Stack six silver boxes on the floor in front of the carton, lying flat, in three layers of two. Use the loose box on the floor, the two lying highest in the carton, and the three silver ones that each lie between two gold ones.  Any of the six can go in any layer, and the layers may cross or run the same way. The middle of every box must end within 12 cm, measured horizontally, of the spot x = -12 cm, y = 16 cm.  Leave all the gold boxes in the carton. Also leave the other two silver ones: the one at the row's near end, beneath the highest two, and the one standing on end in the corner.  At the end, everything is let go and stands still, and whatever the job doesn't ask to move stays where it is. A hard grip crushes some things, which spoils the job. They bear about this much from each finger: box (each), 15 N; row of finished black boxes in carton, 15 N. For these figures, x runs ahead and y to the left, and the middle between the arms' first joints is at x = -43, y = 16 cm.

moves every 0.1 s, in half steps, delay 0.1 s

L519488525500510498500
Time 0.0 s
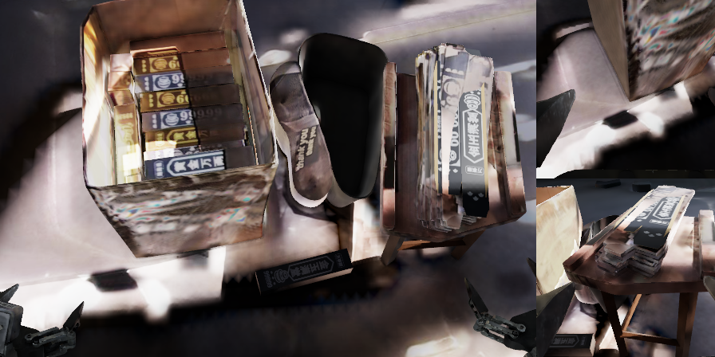C566 R583708306470527592595501531102e587657155 L421710297519560577597500475102e424663152

L537476550502518496500
L554464577504526494500
L563462590502530492500e368522603
L565460598502532492500e355508624
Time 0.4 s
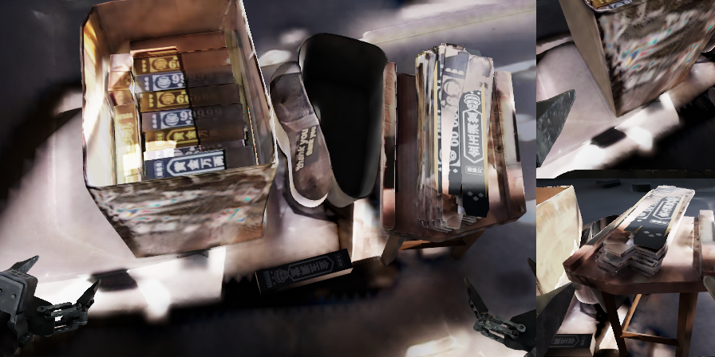C566 R583708306470527592595501531102e587657155 L432703310535558574591496459102e410668166

L565470596502534494500
L564478600502532494500
L566482602502532494500e395472660
L566488602500532494500e402452665
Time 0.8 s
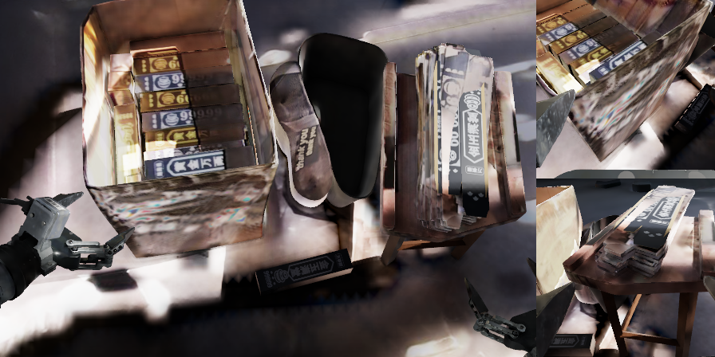C566 R583708306470527592595501531102e587657155 L447697330556554564578492438102e387668194

L562498602500530498500
L562502604498532498500
L566502604496534498500e504506675
L551500593490536507500e514490677
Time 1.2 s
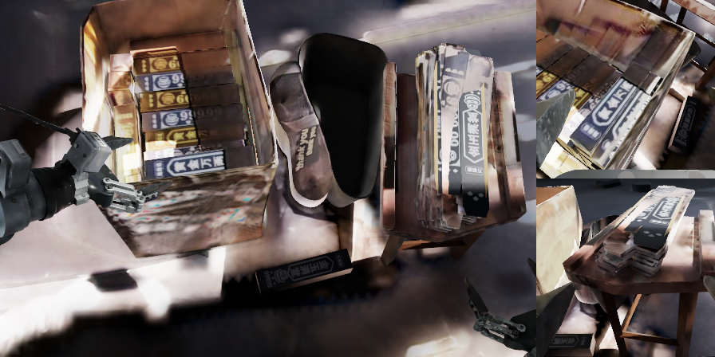C566 R583708306470527592595501531102e587657155 L462697349571553547561489421102e379664228

L538502572481538515500
L521496557479536521500
L514500543479534525500
L506498530480532529500
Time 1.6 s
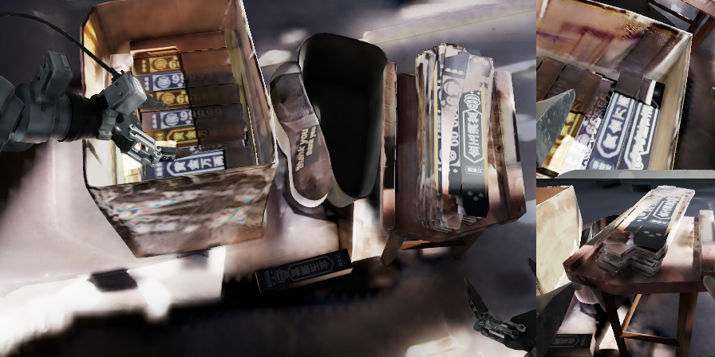C566 R583708306470527592595501531102e587657155 L468698358571568517538483409102e385657260

L503498522480532531500e537408620
L497498516480530531500e542402609
L491500514484530533500
L491502510488524529500
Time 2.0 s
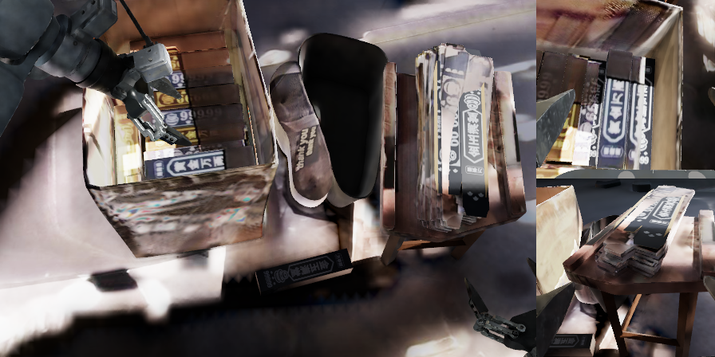C566 R583708306470527592595501531102e587657155 L469699360555583491520476405102e393641282

L494500508491520524500
L486502505495510514500e522424533
L486502507498502508500
L488504503
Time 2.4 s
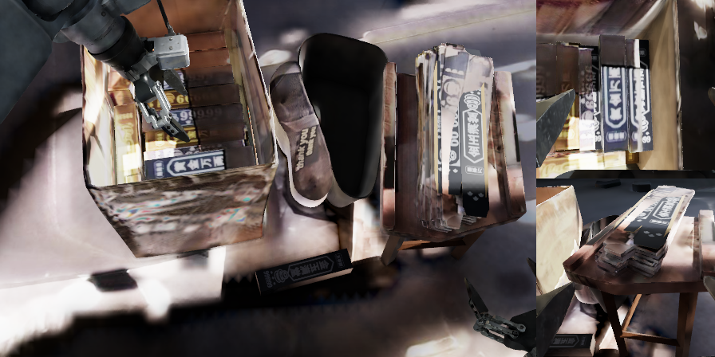C566 R583708306470527592595501531102e587657155 L468698360546587483514474405102e399629291

hold
hold
hold
L502528498
L504554496496500500500
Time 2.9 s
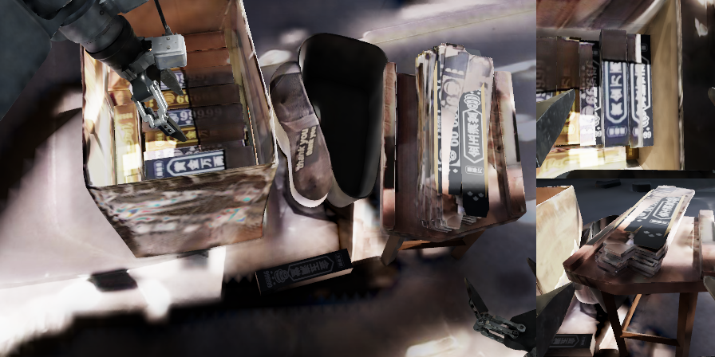C566 R583708306470527592595501531102e587657155 L468700361545588483514474404102e400629292

L505586488492500500500
L505600490492498498500e521526511
L505602488490498497500e525524513
L497600490490500501500
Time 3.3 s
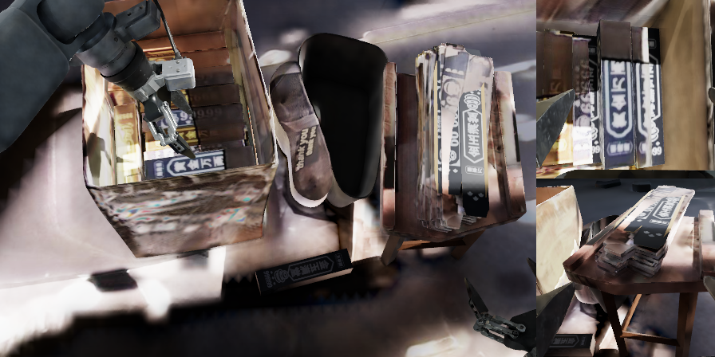C566 R583708306470527592595501531102e587657155 L470717359547586478513469406102e403634293

L498578492492500502500
L498562492494498500500
L500532498
L500514498e504498502
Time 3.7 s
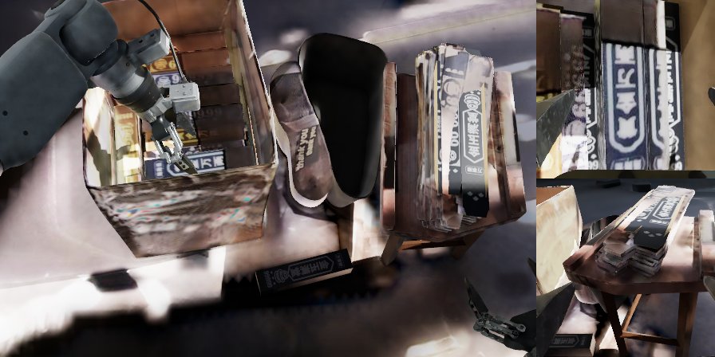C566 R583708306470527592595501531102e587657155 L470730358546585475513465407102e408639295

Le500492502
hold
hold
hold
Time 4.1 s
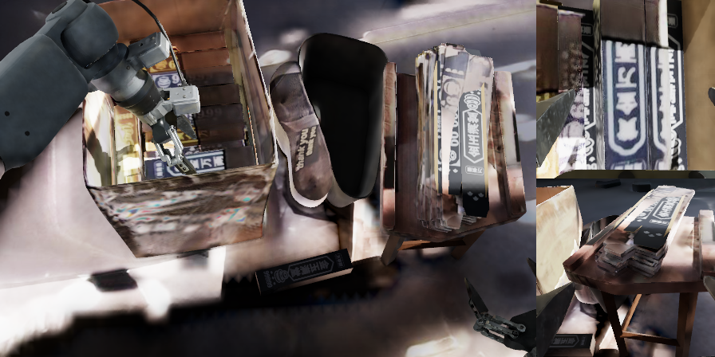C566 R583708306470527592595501531102e587657155 L470730358547585475513465407102e408639295

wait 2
L500514498
L500530494
L501542490
L502542492
L500536496
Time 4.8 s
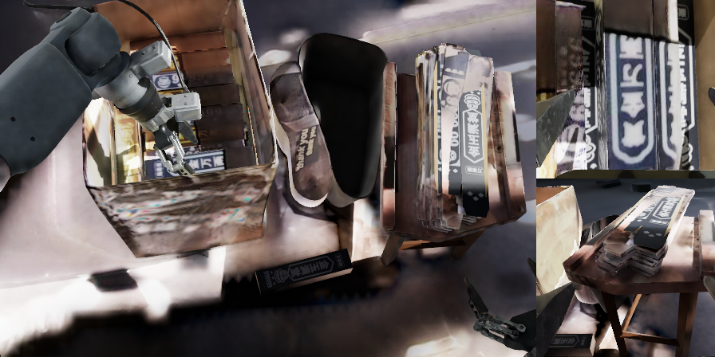C566 R583708306470527592595501531102e587657155 L470736357547585475513466407102e409641295

L498530496e512500507
L498524498e508494506
L494518500
L498510500
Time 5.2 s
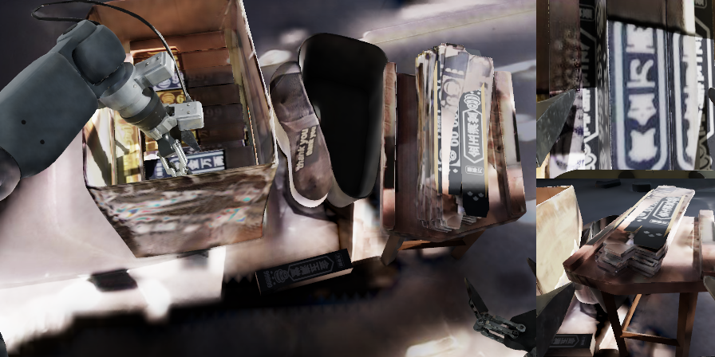C566 R583708306470527592595501531102e587657155 L470741357547585475513465407102e411642296

L498510500
L498508498
L498506496
L498506496
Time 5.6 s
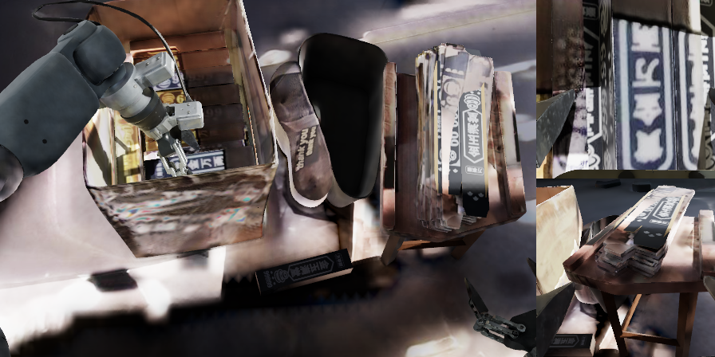C566 R583708306470527592595501531102e587657155 L470741357547585475513466407102e412642296

L498506496
L498506496
L498506496
L498506496
L498506496
L498506500
L498508504
L498508506
L496506508
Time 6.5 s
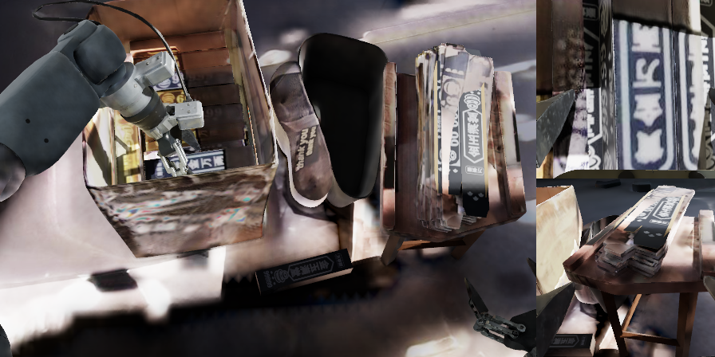C566 R583708306470527592595501531102e587657155 L470741358547584475513465407102e413643297

L494506508
L494508508
L494508508e512490509
L493506510e512488509
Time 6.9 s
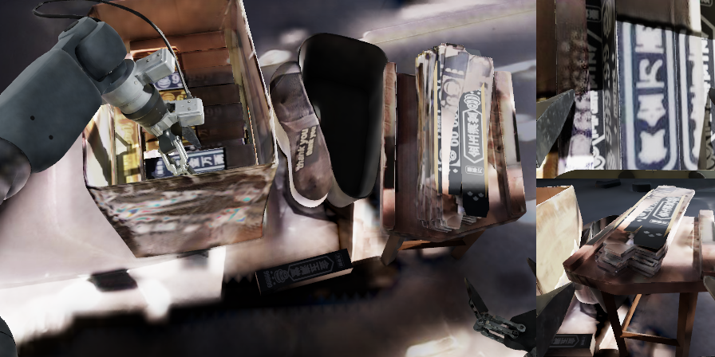C566 R583708306470527592595501531102e587657155 L471741359548584475513465407102e415643298

L489506511
L489506511
L489506511
L491506512
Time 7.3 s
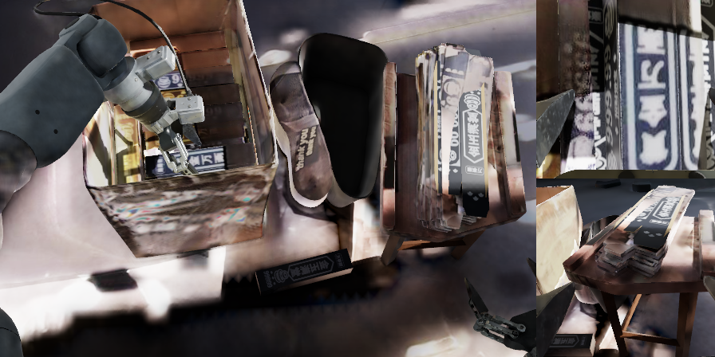C566 R583708306470527592595501531102e587657155 L470741361548584475513465407102e417642299

L491508512
L491508510
L492506508e512492507
L492506508e512492507
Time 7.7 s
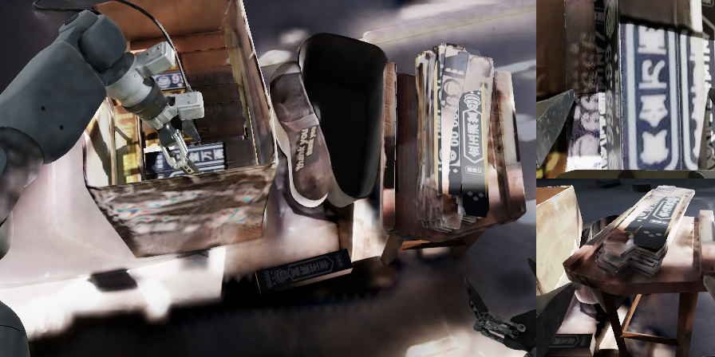C566 R583708306470527592595501531102e587657155 L470741362548584475513465407102e420642300

L490496507
L490486507
L494486494
L501488478502500502500
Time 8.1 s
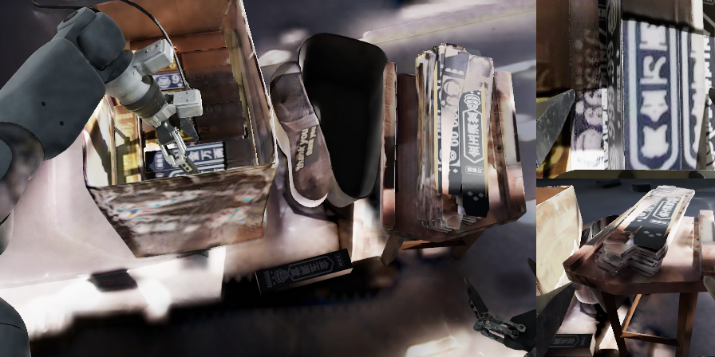C566 R583708306470527592595501531102e587657155 L469740363547585476514466407102e418640300

L506496468
L510498467502502500500
L507498480
L504494492
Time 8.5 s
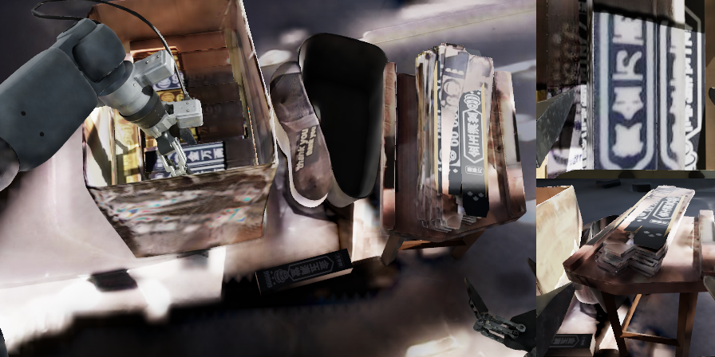C566 R583708306470527592595501531102e587657155 L470741357546586477514467407102e412638298

L502494502
L502494502
L502494502
L500494502
L500496502
hold
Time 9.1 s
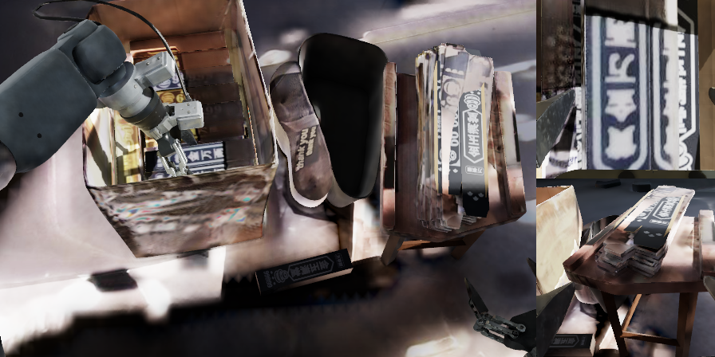C566 R583708306470527592595501531102e587657155 L470740357546586477514467407102e411637297

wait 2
L500506500502500500500
L500514502504500500500
L500516504512502501500
L500516506518502501500
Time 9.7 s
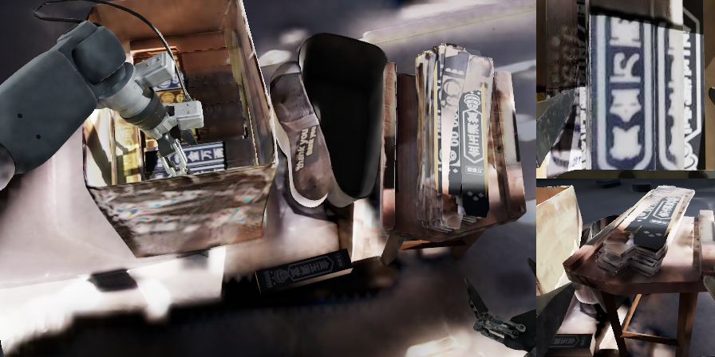C566 R583708306470527592595501531102e587657155 L469742359545587481514472405102e409637296

L500508508520502501500
L503504512520502503500
L505498514522502503500
L503498514524500503500
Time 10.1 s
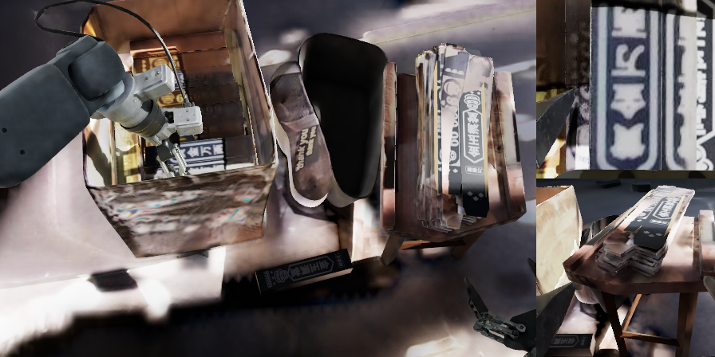C566 R583708306470527592595501531102e587657155 L469744362543590495515487402102e403636292

L502496508520500501500
L506494502518502501500
L506494500510502501500
L506496496
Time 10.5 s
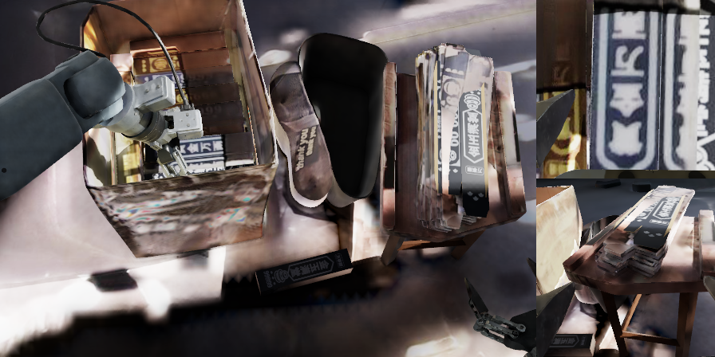C566 R583708306470527592595501531102e587657155 L469743364542591506515500401102e398635289

hold
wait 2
L502500500500500500495
L502500500500500500495
L502500500500500500494
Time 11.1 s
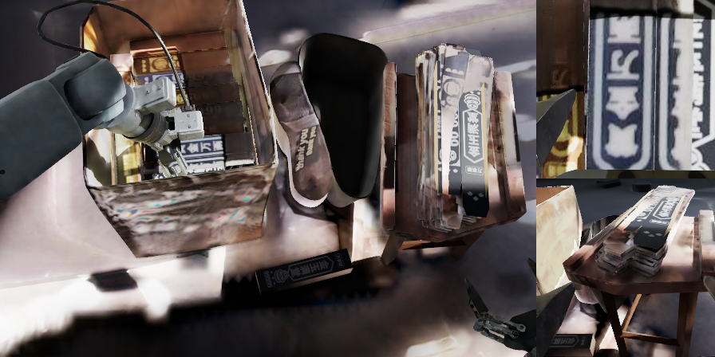C566 R583708306470527592595501531102e587657155 L469743364542591506515499401098e398635289

L502500500500500500494
L500500500500500500494
L500500500500500500494
L500500500500500500494
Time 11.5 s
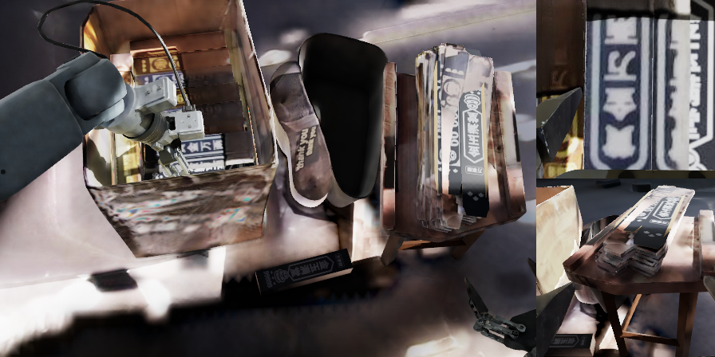C566 R583708306470527592595501531102e587657155 L469743364542591506515499401091e398635289

L500500500500500500494
L500500500500500500494
L500500500500500500494
L500500500500500500494
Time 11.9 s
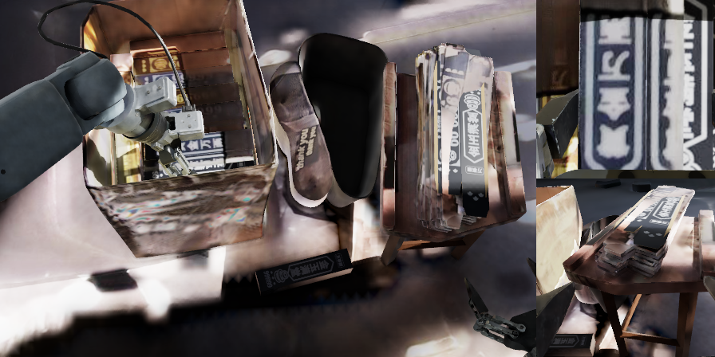C566 R583708306470527592595501531102e587657155 L469743364542591506515499401083e398635289

L500500500500500500494
L500502500500500500494
L500502500500500500495
L500500500500500500507
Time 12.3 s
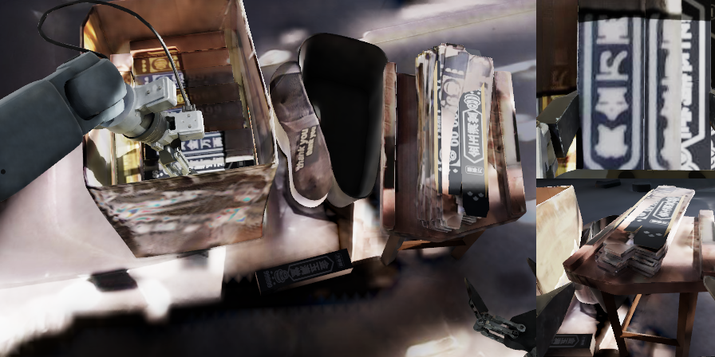C566 R583708306470527592595501531102e587657155 L469743364542591506515500401082e398635289

hold
hold
L500468500
L500436500
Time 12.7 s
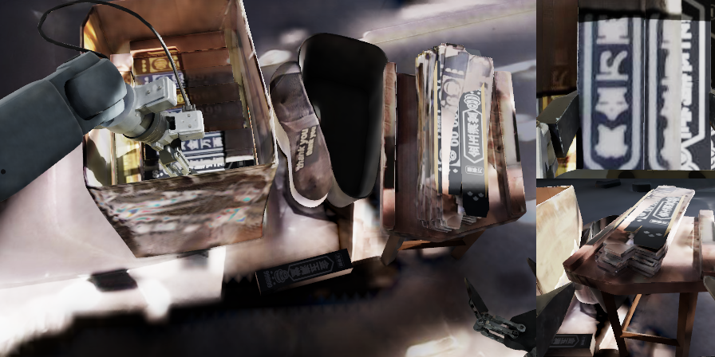C566 R583708306470527592595501531102e587657155 L469741364542591505515499401082e397633288

L500400502
L500384502
L502372498
L504366496e475458479
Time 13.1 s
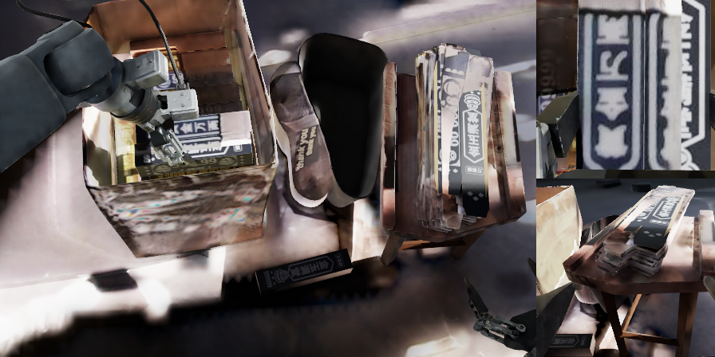C566 R583708306470527592595501531102e587657155 L468720364541591505515499401082e392624286

L509366476502504498500e470460472
L516370461
L526396429
L534416404
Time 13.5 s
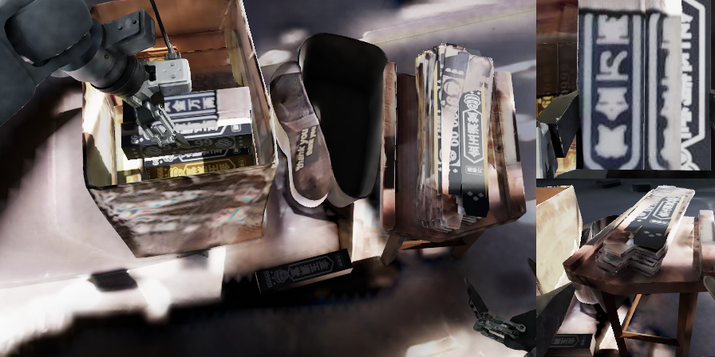C566 R583708306470527592595501531102e587657155 L470695356542591506515499401082e386616279

L541452380
L543474372
L546510366
L539532372e490428465
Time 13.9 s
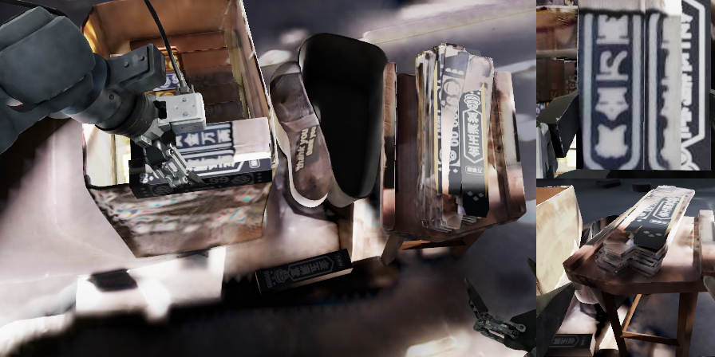C566 R583708306470527592595501531102e587657155 L479689333543590507515500401082e380610270

L539564382e499466486
L538584398
L539604416
L538616430
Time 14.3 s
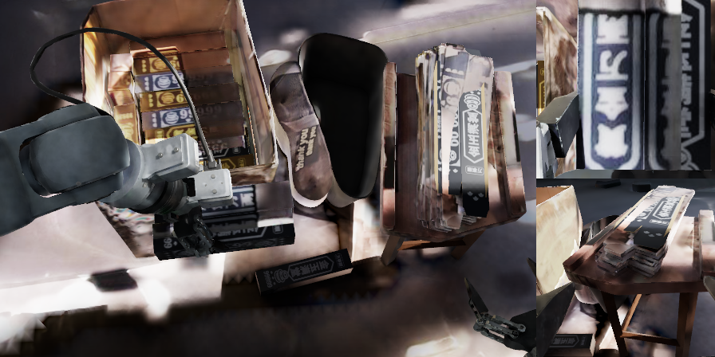C566 R583708306470527592595501531102e587657155 L486705315542590507514501401082e380607270

L537624442
L535626446e535546554
L533628452e543550557
L529628456
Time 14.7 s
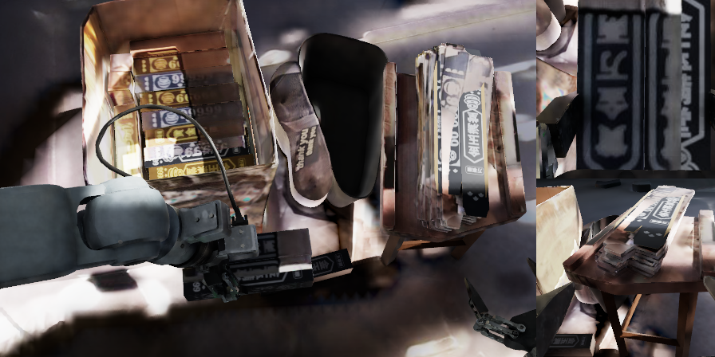C566 R583708306470527592595501531102e587657155 L494729307543590507513501401082e386618279

L529628456496498502500
L531628456
L530628458
L526628459
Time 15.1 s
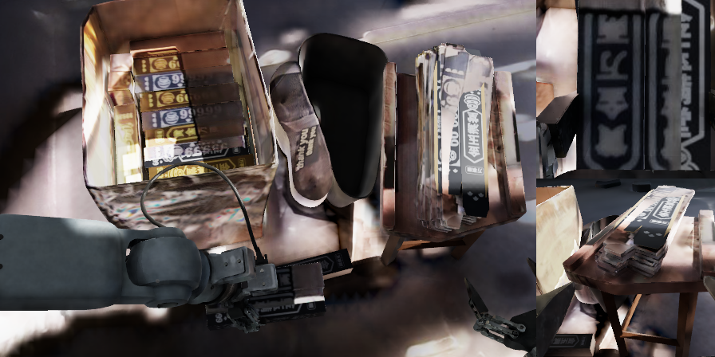C566 R583708306470527592595501531102e587657155 L501754299542590506514500401082e395634287

L518632469
L513634477
L503628488
L496620492
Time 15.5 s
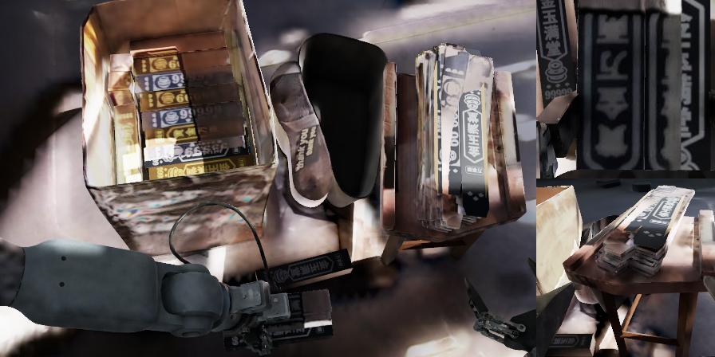C566 R583708306470527592595501531102e587657155 L506780294543590506514499401082e405650289

L492602498
L492586498e523560481
L494560500e513546481
L498544500
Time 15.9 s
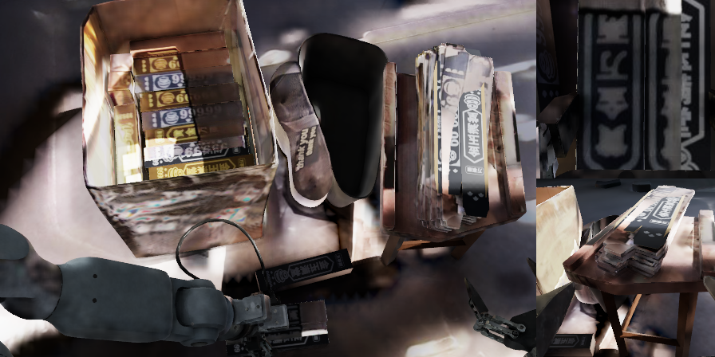C566 R583708306470527592595501531102e587657155 L504797294542591505514499401082e411661288

L502520502
L500508500
hold
hold
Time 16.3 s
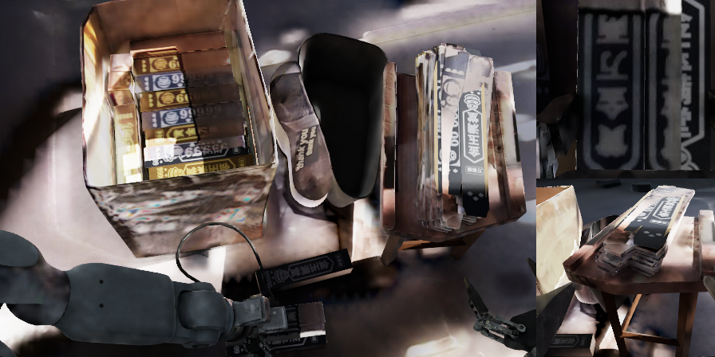C566 R583708306470527592595501531102e587657155 L504800294542591506514499401082e412663286

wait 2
L502500498500500500514
L502500500500500500511
L500500500500500500508
hold
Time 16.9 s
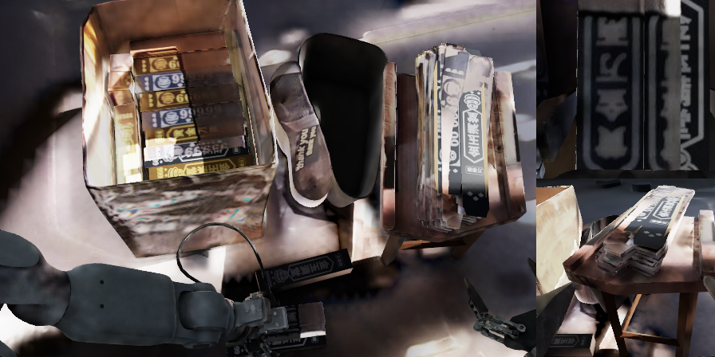C566 R583708306470527592595501531102e587657155 L505800294542591506514499401093e412663286

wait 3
L498464500
L498430500
L511394515
L521380525500498498500
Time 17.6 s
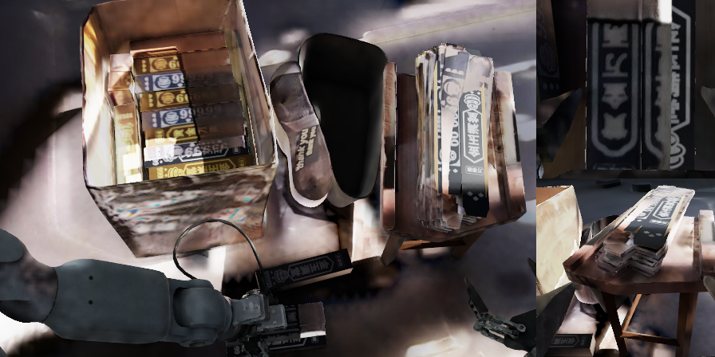C566 R583708306470527592595501531102e587657155 L504789295541591505515499401093e409658287

L540406564502492498500e489466511
L555440593502490498500e521488519
L560474608502488498500
L555492615502488498500
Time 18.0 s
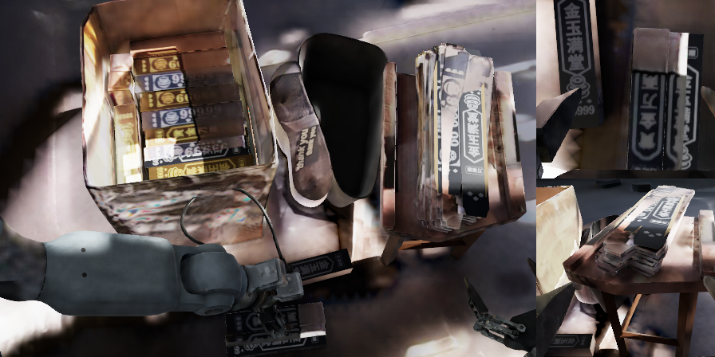C566 R583708306470527592595501531102e587657155 L514775310541591508521499402093e410653291

L541502596502490500500
L529502580502490500500
L514502541
L503500514e512494509
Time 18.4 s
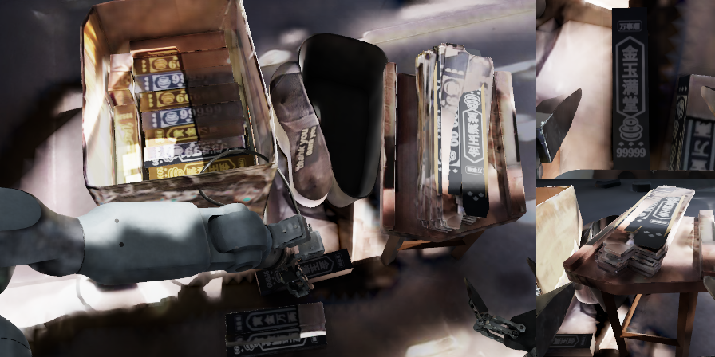C566 R583708306470527592595501531102e587657155 L520775325541590511527500404093e418654295

Le506492506
hold
hold
hold
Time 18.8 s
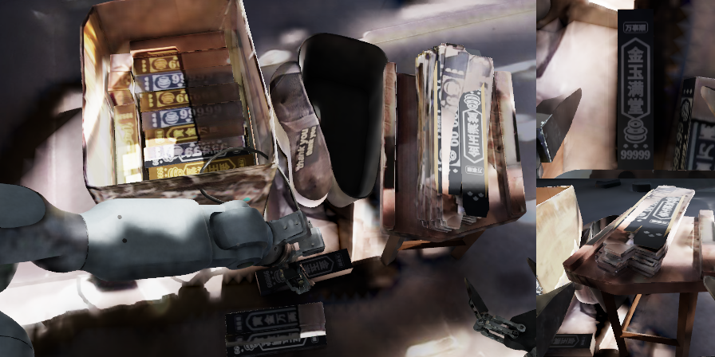C566 R583708306470527592595501531102e587657155 L520776325541590511527500404093e420655295

hold
L500530502500502500495
L498562500500502500495
L490588497500502502494
L490594495500500502494
L492576500500500502494
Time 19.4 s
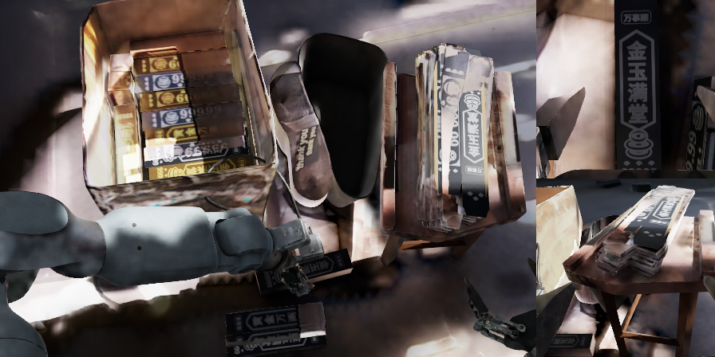C566 R583708306470527592595501531102e587657155 L521789325542590511525500403086e424660295

L492560498498500502494
L494532502500498502494
L494514500500498502494e499516490
L496504500500500502494e494510492
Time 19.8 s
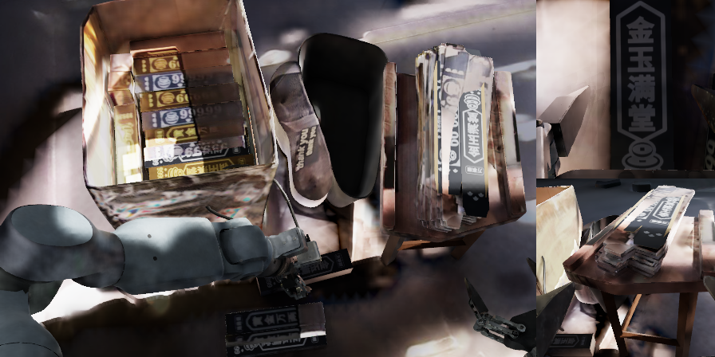C566 R583708306470527592595501531102e587657155 L520797325541590511525500403078e428665293

L496502500498500500494
L494502502
L494502502
L496502500
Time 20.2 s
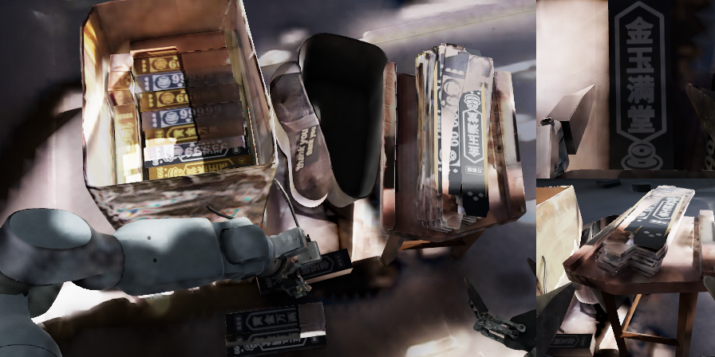C566 R583708306470527592595501531102e587657155 L520797325541590510525500403073e428666292

hold
hold
L500500498500500500495
L500500500500500500495
L500500500500500500494
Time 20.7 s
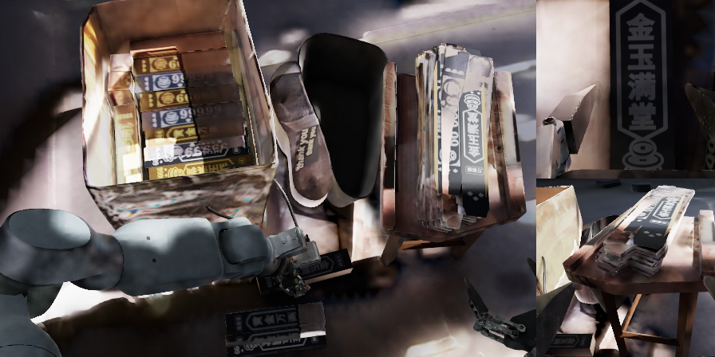C566 R583708306470527592595501531102e587657155 L520797325541591510525500403069e428666292

L500500500500500500494
L500500500500500500494
L500500500500500500494
L500500500500500500494
